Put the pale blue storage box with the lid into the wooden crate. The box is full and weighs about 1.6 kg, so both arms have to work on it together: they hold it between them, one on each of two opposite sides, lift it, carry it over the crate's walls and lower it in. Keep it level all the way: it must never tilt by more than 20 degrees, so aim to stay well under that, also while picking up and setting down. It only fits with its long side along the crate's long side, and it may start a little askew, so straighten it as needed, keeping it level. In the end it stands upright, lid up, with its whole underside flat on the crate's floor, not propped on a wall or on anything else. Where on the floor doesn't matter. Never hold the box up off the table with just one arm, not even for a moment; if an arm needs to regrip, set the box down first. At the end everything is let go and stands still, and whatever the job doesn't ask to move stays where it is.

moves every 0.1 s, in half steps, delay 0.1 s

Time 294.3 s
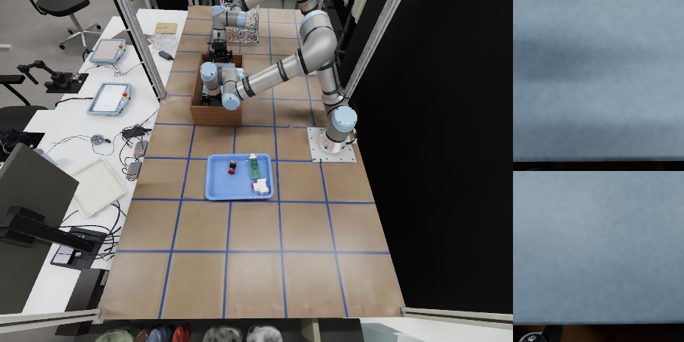C560 R450730574500594467400500499087 L450730491499595532600501501088

R502444524 L503446472
R501410528 L501412468
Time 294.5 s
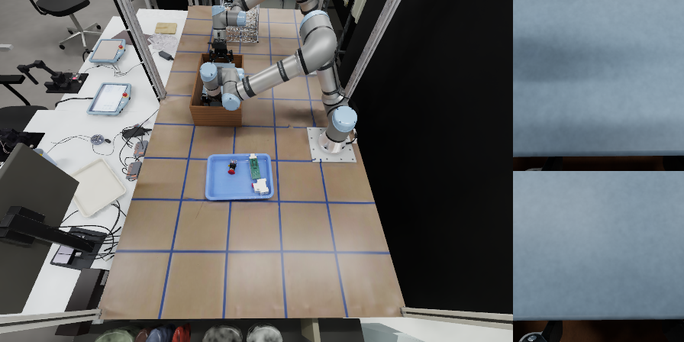C560 R450729575501594467400501499087 L450729490500595532600500501088

R499384530 L501386466
R499370530 L501374466
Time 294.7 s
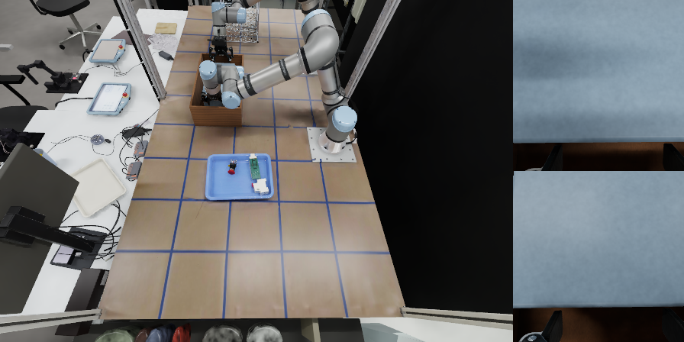C560 R450725577501594467400501499087 L450724489500595532600500501088

R499364530 L501368466
R498376526 L501380470
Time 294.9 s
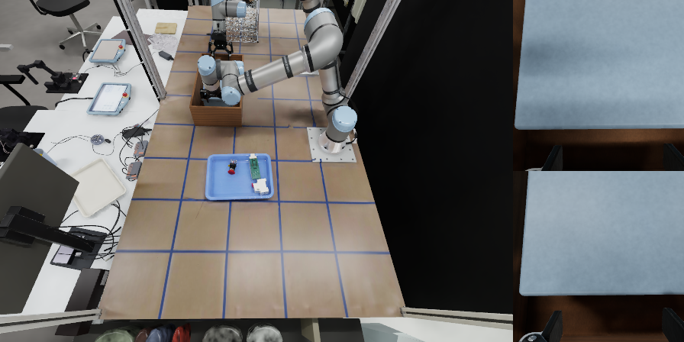C560 R450716579501594467400501499087 L450715486500595532600500501088

R498390522 L502394474
R500418516 L502420482
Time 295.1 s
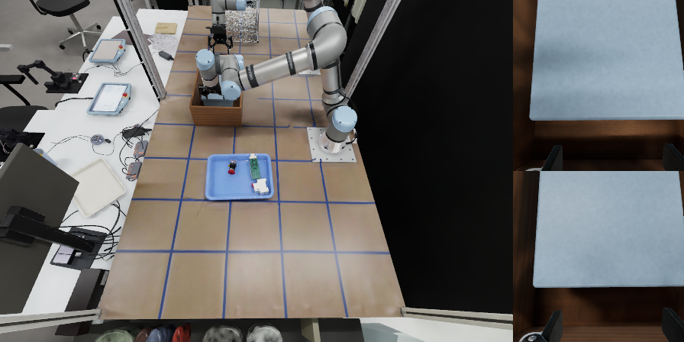C560 R450708581501594467400501499087 L450708485500595532600500501088

R500442510 L502444486
R500462506 L502464492
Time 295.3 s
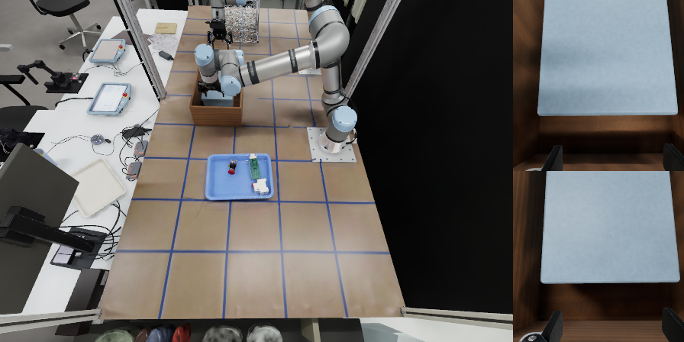C560 R450705582501594467400501499087 L450705484500595532600500501088

R500476502 L502478494
R500484500 L500488496
